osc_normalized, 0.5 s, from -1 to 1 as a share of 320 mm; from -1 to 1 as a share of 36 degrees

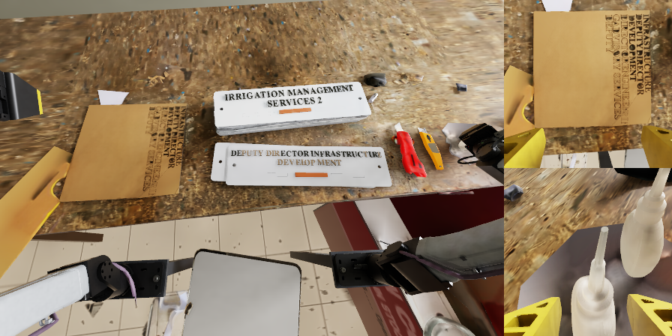R 323 -687 51, 56 -64 -53, -79 -60 -11, 43. L 275 360 304, 44 1 -90, 2 -100 -1, 67. Camera 60 -2 557, 37 -2 -93, -4 -100 1

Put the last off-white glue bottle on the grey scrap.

[-0.081, 0.261, 0.230, 0.046, 0.170, 0.300, 0.07, 0.000, 0.000, 0.000, 0.000, 0.000, 0.000, -0.43]
